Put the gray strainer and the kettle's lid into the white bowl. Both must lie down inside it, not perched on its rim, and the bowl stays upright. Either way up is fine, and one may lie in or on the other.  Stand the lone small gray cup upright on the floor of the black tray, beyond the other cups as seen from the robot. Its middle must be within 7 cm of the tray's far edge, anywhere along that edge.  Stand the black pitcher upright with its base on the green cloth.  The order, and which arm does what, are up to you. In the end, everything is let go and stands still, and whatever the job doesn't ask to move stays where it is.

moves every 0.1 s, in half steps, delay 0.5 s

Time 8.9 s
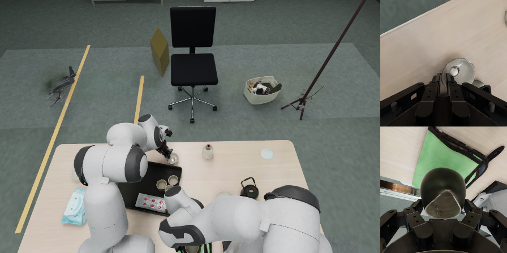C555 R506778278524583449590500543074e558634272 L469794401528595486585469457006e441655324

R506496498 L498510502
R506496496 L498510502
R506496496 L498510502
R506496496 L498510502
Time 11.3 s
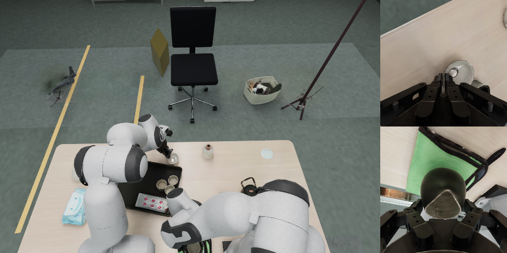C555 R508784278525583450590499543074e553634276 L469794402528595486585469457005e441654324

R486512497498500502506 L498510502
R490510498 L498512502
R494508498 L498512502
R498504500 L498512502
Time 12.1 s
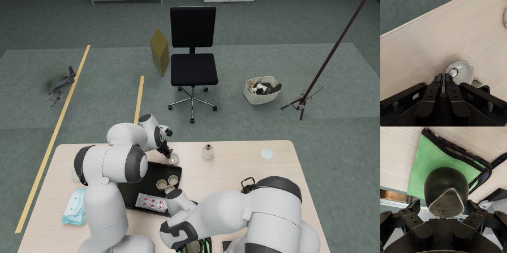C555 R507786278524583449590500543084e550635278 L469794402528595487585469457005e441654324

L498512502
L498512502
R500470502 L498512502
R502442502 L498512502
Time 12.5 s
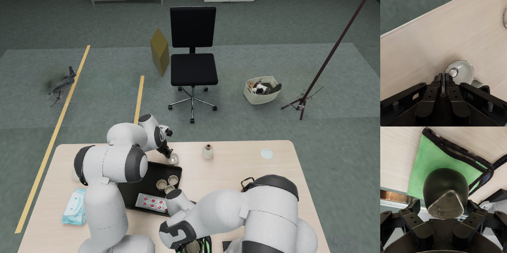C555 R506787278524583449590500543084e550635279 L469794402528595487585469457005e441654324

R505400512502508500500 L498512502
R511364527504514500500 L498512502
R523380571510538500500 L498512502
R537410610514556501500 L498512502
R552448633516570499460 L498512502
R564476637512576497460 L498512502
R574492628510578494463 L498512502
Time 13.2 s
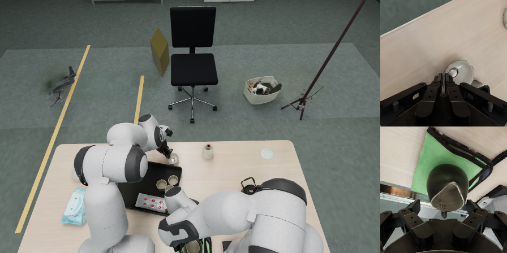C555 R505778278523582447591501541084e556634274 L469794402528595487585469457005e441654324

R576500624510578492472 L498512502
R586502618510578490481 L498482502
R595500613510578490489 L498452502
R609500605510580490500 L504404494
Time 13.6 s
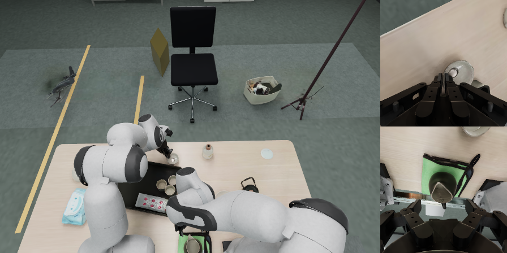C555 R507767298503586448599503511073e568634265 L469794402528595487585469457005e441654324

R617498598510580490500 L511360484
R628498586509580488500 L542354452498500504495
R635498574509580488500 L572364421500500508495
R643498561507578486500 L602410385499500512495
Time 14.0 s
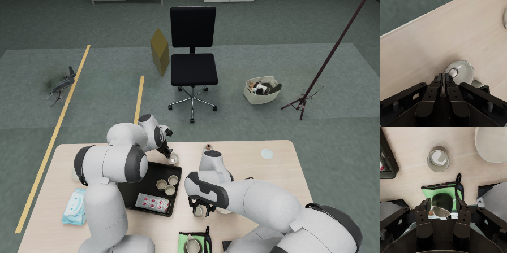C555 R518767318484588455595502470045e569634264 L469793402528595487585469457005e441653322

R648498549507578486500 L615450359499498514495
R653498533505578486500 L615478353501498514495
R657498523503578486500 L609490359503496514495
R654502513503576488500 L604492367505496514495
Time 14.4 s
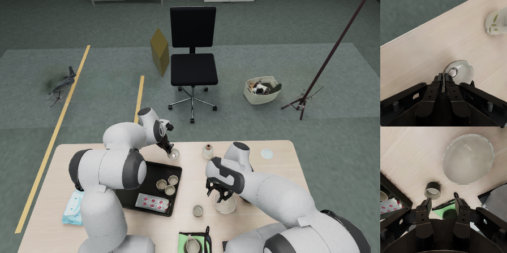C555 R536767336471590469575502434044e569634263 L475776401528595488584470455005e443647314

R650506509501574488500 L602490373505496514496
R618518504500558490500e494498510 L602488377507496514496
R588530500496544492500 L604486379509496514496
R546528496494526494500 L604488381509496514496
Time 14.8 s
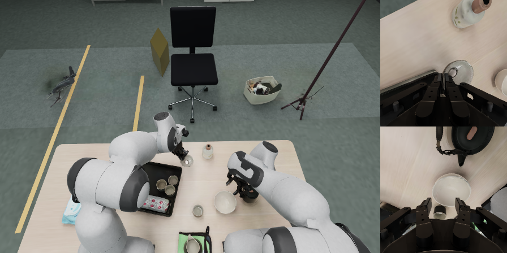C555 R560767345467593485543501410044e568635261 L496771382524596488585473454005e448641301

R518524495494514498500 L604488383509496514496
R502516496494508498500 L601490389509496514496
R498508496496506500500 L599492395509496514496
R496504498496506500500 L580492416507496512496
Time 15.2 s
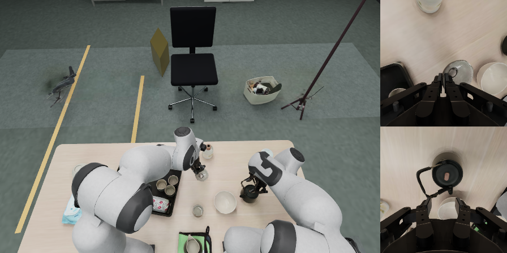C555 R581768347468595499512503401044e567635261 L515771363519598489586478454005e453638293

R496504498 L565494435506496510496
R496504498 L537494470504494506496
R496502498 L516496495504494504496
R496502498 L504500510502496504496
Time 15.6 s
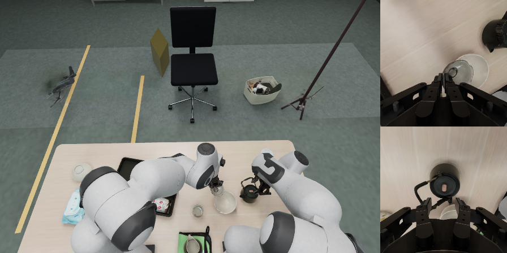C555 R583770347469595499508501400044e567634264 L534771344513599492587485453005e456637287

L499500514
L499500512
L499500512
L498500510
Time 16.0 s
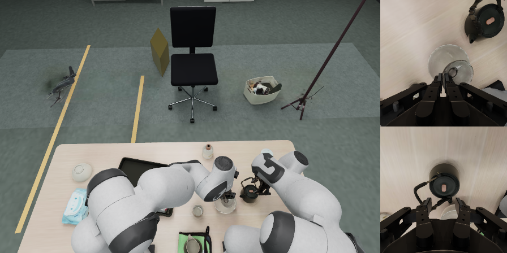C555 R583770347469595499505500400044e567634264 L542770334511599494588488453005e458637285

L498500508
L498500504
hold
L496500498
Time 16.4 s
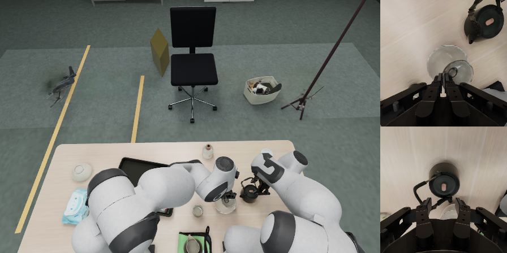C555 R583771347469595498505500400044e568634264 L542770335510599495588489454005e459637286

L496498498
L496498498
hold
hold
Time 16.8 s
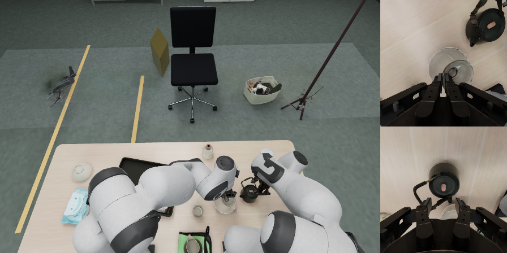C555 R583771347469595498506500400044e568634264 L542770336510599495588489455005e459638287

hold
L502522502
L504546502
L506566504
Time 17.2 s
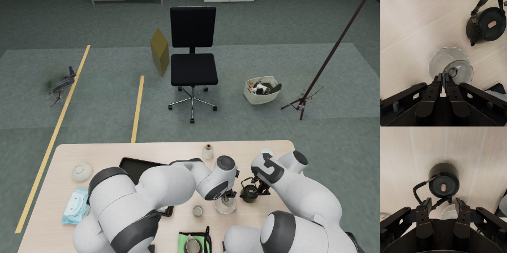C555 R583771347469595498506500400044e568634264 L542770336509599495589490455005e459638287

L512580505
L514576505
L514568503
L516552501
L518540501502498494496
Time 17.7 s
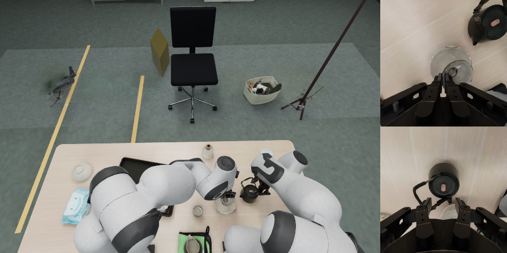C555 R583771347469595498506500400044e568634264 L541773336507600495588491454005e460639289

L518530501502498494496
L516524499504500494496
L516520499504500494496
L514516499
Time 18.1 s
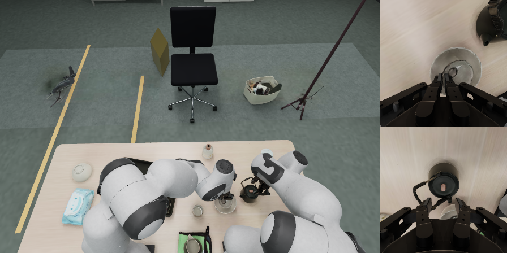C555 R583771347469595498506500400044e568634264 L541783337507600494589491454005e463642296

L514512499
L512510499
L512508501502500496514
L512506501502500496513
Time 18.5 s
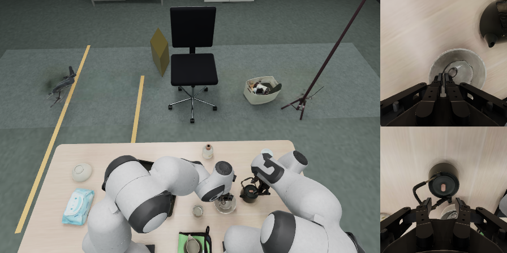C555 R583771347469595498506500400044e568634264 L541787337507600494589491455005e465644299

L512506501502500496511
L510506498
L506506496
L504504498
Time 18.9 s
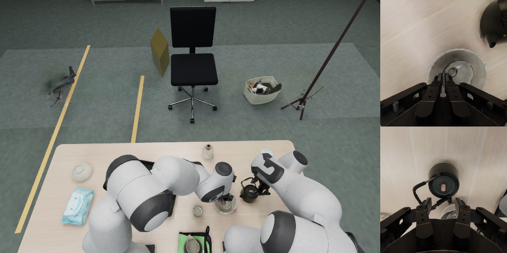C555 R583771347469595498506500400044e568634264 L541787337507600494589491455006e466644300

hold
hold
hold
hold
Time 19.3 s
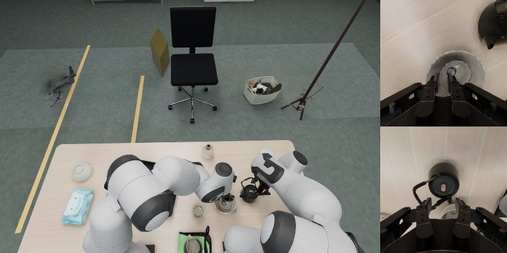C555 R583771347469595498506500400044e568634264 L543788337509599495588490454017e466644300

hold
hold
hold
L498470500
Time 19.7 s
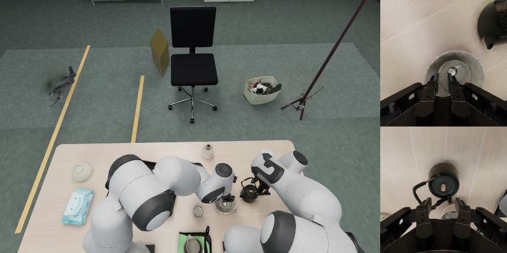C555 R583771347469595498506500400044e568634264 L543788337509599495588489455017e466644299

L498442500
L465424484502492504500
L428412467502484508500
L379432444503476512500
L339454428505468516500
L323496424505466518540
L325526424505466518540
L368550446503474512540
L414564466504482506540
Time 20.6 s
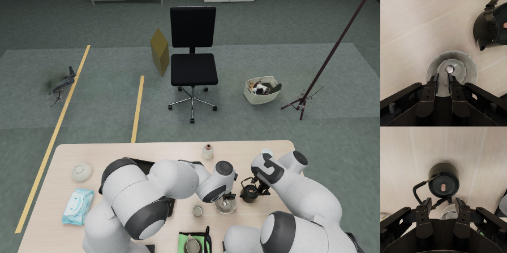C555 R583771347469595498506500400044e568634264 L540779336509600496591490460017e462640292

L453548484502490502540
L476530493502494500540
L488516495500498500532
L492508498500498500524
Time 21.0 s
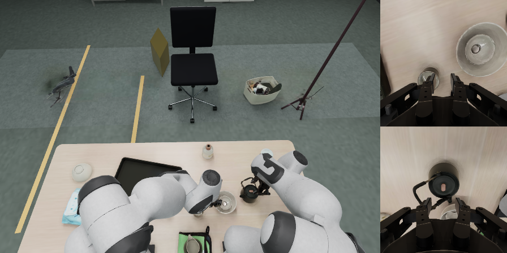C555 R583771347469595498506500400044e568634264 L518781326501600499597499475037e455636280

L492504498500500500515
L492504498500500500507
L490504498
L492504498
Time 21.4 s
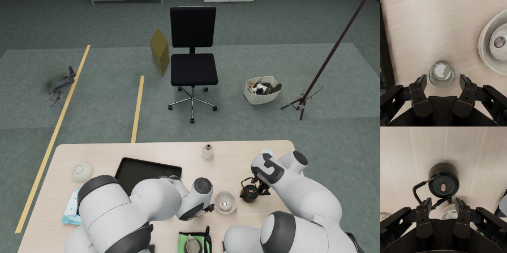C555 R583771347469595498506500400044e568634264 L514787324500600500598500479069e455636280

L494502500
hold
hold
hold
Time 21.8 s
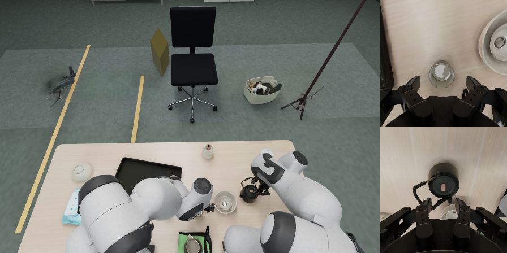C555 R583771347469595498506500400044e568634264 L513787324500600500598500479085e456636281

hold
L500516500
L500534498
L500544498
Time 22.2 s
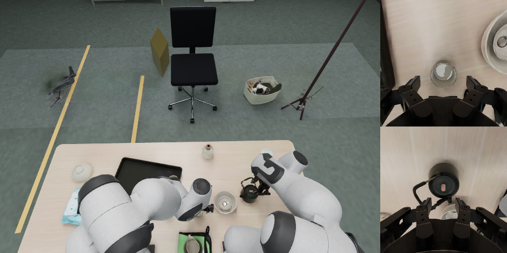C555 R583771347469595498506500400044e568634264 L512787324500600500598500479085e456636281

L500548498
L502542500
L504534502
L506524504
L510518504
L510512504
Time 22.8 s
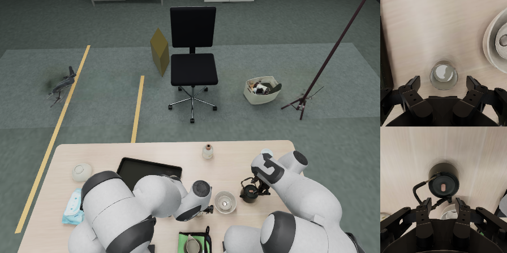C555 R583771347469595498506500400044e568634264 L512791323500600501597500477085e457637285

L510508502
L510504502500496502460
L510504502500496502460
L510502504500498502460
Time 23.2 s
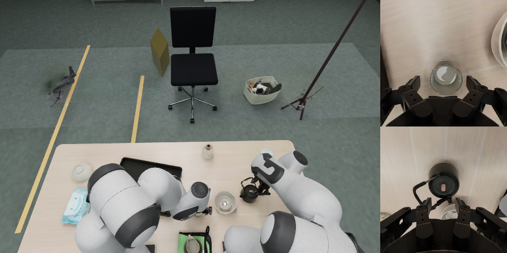C555 R583771347469595498506500400044e568634264 L511795323500600500597500477085e459639291

L508502504500498502460
L506502504500498502460
L504502502500498502460
L500504500500498502460
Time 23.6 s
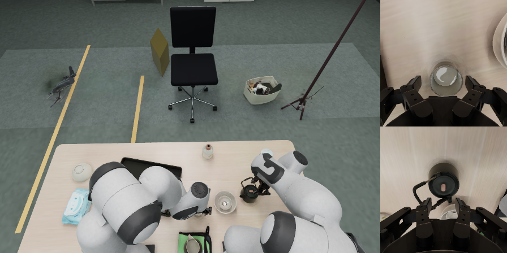C555 R583771347469595498506500400044e568634264 L511796323501600500598499478073e459639292

L498504498498500502460
L496504498498500502460
L496504498
L496504498
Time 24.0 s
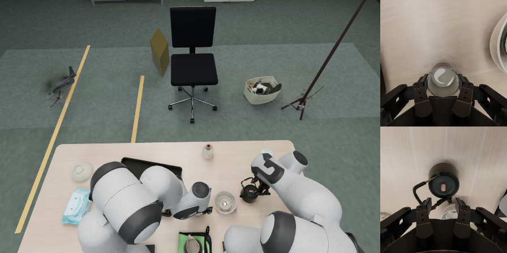C555 R583771347469595498506500400044e568634264 L513796324501600500598499479053e460639292

L496504498
L496502498
L496502498
L496502498
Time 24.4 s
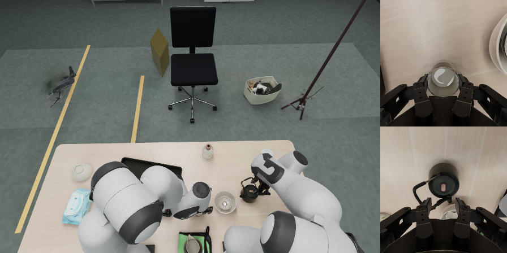C555 R583771347469595498506500400044e568634264 L513796324501600501598500479053e460640292

L496504498
L496504498
L496502496
L496502496
L496502496
L496502496
R500506502500500500491 L496502496
R502512502500500500491 L496502496
R502514502500500500494 L496502496
R500520502 L496502496
R500524504 L496502496
R500526504500502502500 L496502496
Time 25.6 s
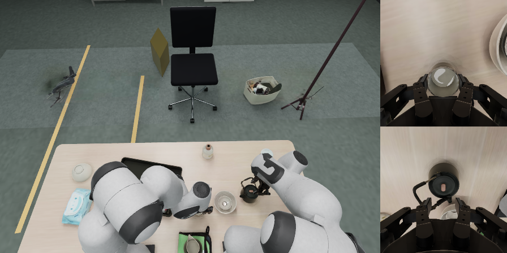C555 R583771347469595498506500400042e568634264 L513796324500600501598500479053e460640292

R498526506 L496502496
R498528508 L496502496
R496526508 L496502496
R496526508 L496502496
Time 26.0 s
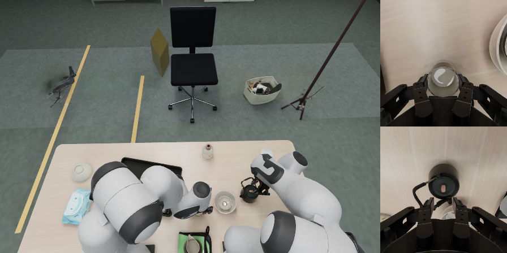C555 R583772347470595499505500400035e568634265 L513796324500600500598500479053e460640292

R496528508 L496502496
R498526508 L496502496
R498528506 L496502496
R498528506 L496502496
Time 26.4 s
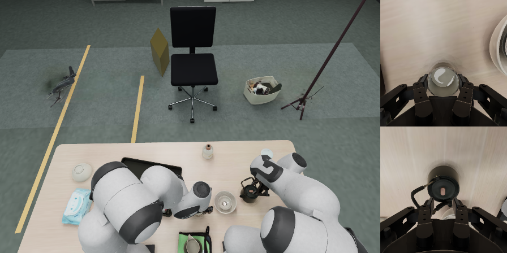C555 R584774347470596499504500400035e568634267 L513796324500600500598500480053e460640292

R498526506 L496502496
R498526506 L496502496
R498528508 L496502496
R498526508 L496502496
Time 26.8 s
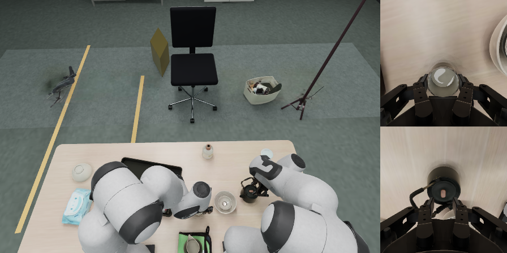C555 R584777347470595499504500400035e569634271 L513796324500600500598500480053e460640292

R498526506 L496502496
R500526506 L496502496
R500524506 L496502496
R500524508 L496502496
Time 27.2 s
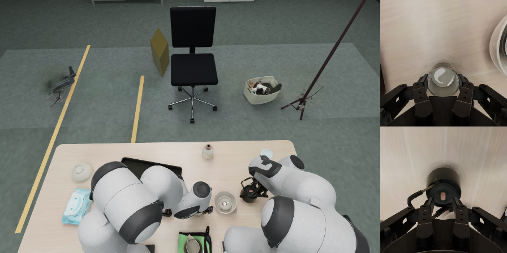C555 R583779347470595499504500400035e570634274 L513796324500600500598500480053e460640292

R500522508 L496502496
R500522508 L496502496
R502522508 L496502496
R502522508 L496502496
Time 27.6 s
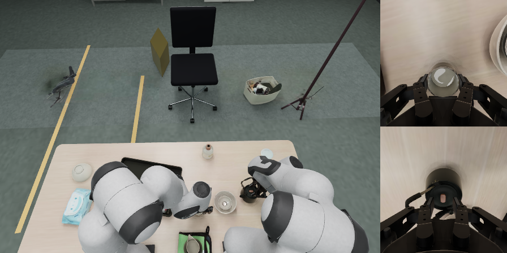C555 R583781347470595499504500400035e570634277 L513796324500600500598500480053e460640292

R502524508 L496502496
R502524510 L496502496
R500500500500500500500 L496502496
R500500500 L496502496
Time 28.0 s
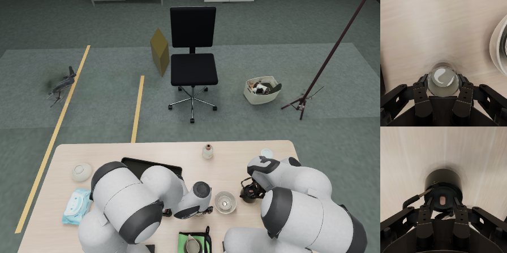C555 R583783346470595499504500400035e571634279 L513796324500600500598500480053e460640292

L496502496
L496502496
R500498500 L496502496
R498496500 L496502496
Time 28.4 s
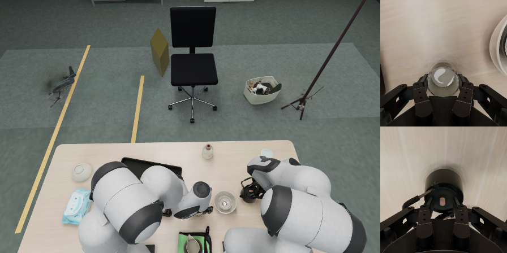C555 R583784347469595500503501400035e571634280 L513796324500600500598500480053e460640292

R498496500500502502464 L496502496
R498496502500502502464 L496502496
R496498502502500502467 L496502496
R496498500500500502476 L496502496
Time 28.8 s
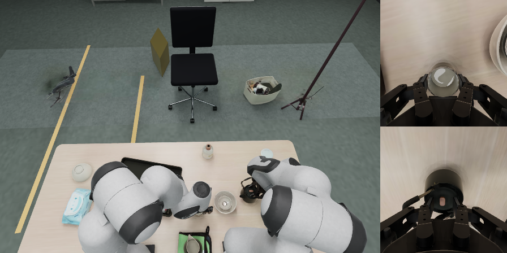C555 R583784347470595500504501400035e571634280 L513796324500600500598500480053e460640292

R494500500500500502485 L496502496
R494500500500500502490 L496502496
R494500500500500502490 L496502496
R496500500500500502490 L496502496
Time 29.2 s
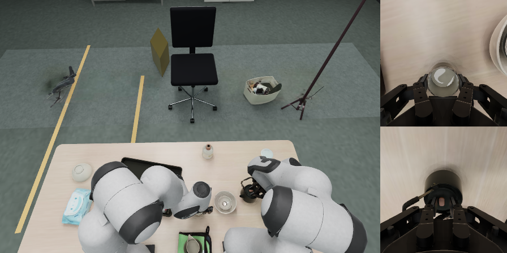C555 R584783347470595500503501400015e571634279 L513796324500600500598500480053e460640292

L496502498
L496502496
L496502496
L496502496
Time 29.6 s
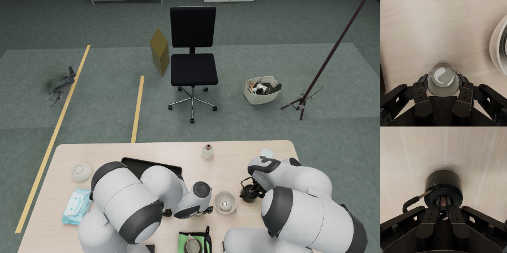C555 R583783347470595500504501400009e571634279 L513796324500600500598500480053e460640292

L496502496
L496502496
L496502498
L496502496
L496502496
L496502496
